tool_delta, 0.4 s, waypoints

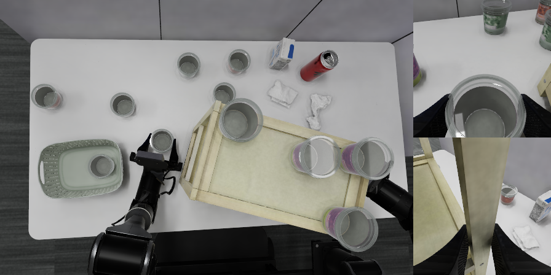R 356 661 23, -67 42 61, 68 0 74, 21. L -31 879 64, 19 46 87, 98 -1 -21, 64. Camera 935, 11 99 8, 99 -11 0

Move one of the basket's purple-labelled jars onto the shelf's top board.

R500500500500500500495 L520497489501501500489
